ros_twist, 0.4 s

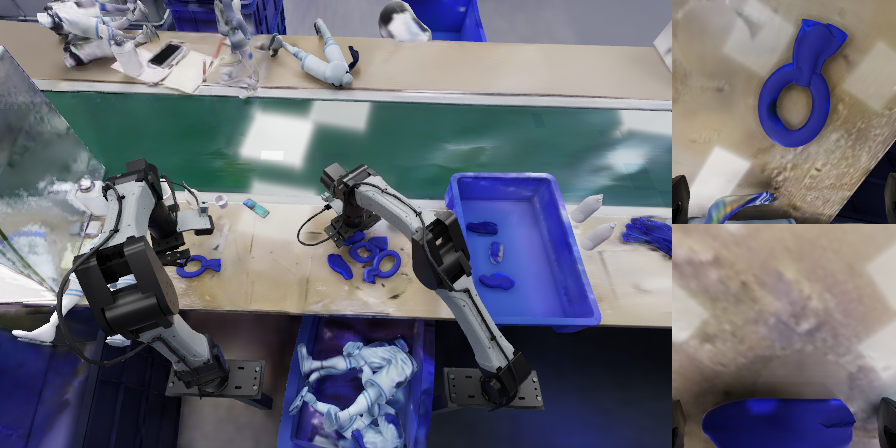R 377 9 13, -1 -1 -100, 64 -77 0, 95. L 279 430 114, 0 1 -100, -91 -40 -1, 97. Camera -107 48 922, 50 1 -87, 3 -100 1

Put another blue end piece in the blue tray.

right_twist: {linear: {x: 0.002, y: 0.000, z: -0.001}, angular: {x: 0.00, y: 0.00, z: 0.00}}
right_gripper: {position: 0.095}
left_twist: {linear: {x: 0.000, y: 0.000, z: 0.000}, angular: {x: 0.00, y: 0.00, z: 0.00}}
left_gripper: {position: 0.098}
